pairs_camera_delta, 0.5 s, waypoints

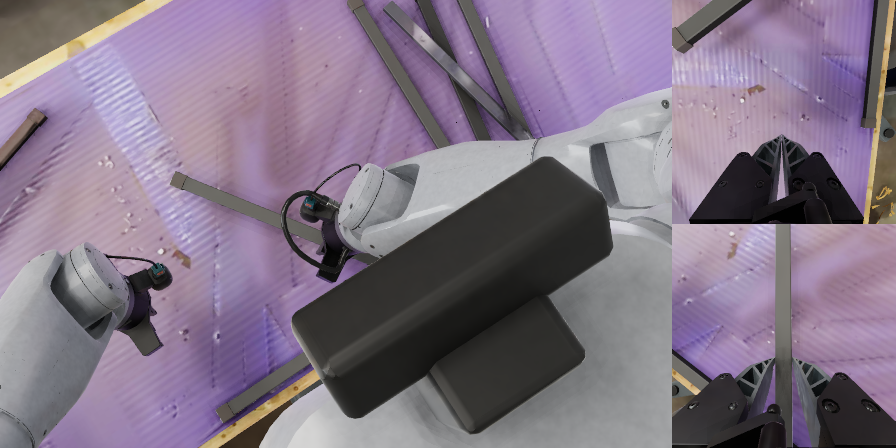R -10 23 1107, -27 14 95, 39 -89 24, 20. L -264 118 1061, 7 15 99, 56 81 -16, 0. Camera 1147, 0 -20 -98

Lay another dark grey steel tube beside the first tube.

R: position x=+16 y=+43 z=-5 rotation rx=+2.2 ry=-5.9 rz=-28.4 grip=-20 | L: position x=+0 y=+0 z=+0 rotation rx=+0.0 ry=+0.1 rz=+0.0
